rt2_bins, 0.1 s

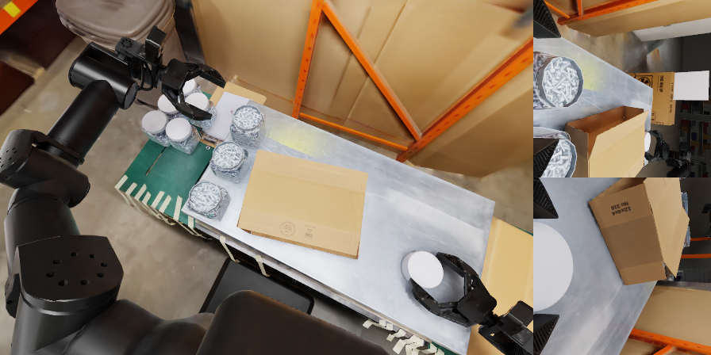R 345 -309 208, 41 81 -42, 89 -45 0, 100. L 484 346 329, 16 -90 -41, -98 -18 -1, 103. Camera 158 49 914, 30 15 -94, 45 -89 0

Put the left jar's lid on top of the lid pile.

0 128 128 129 128 128 128 0 128 128 128 128 128 128 0
